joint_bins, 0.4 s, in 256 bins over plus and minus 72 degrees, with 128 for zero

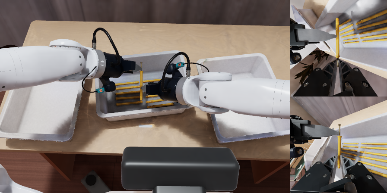R joints -9 -46 -23 -105 124 3 -10, 442 40 131, 41 71 -58, 40 -71 -58, 6. L joints -16 -44 47 -96 47 -11 12, 498 57 167, 38 -71 -59, 40 70 -59, 3. Camera -10 32 835, 51 1 -86, 1 -100 0

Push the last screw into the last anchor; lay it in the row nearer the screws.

128 128 128 128 128 128 128 0 128 129 128 127 129 129 128 51
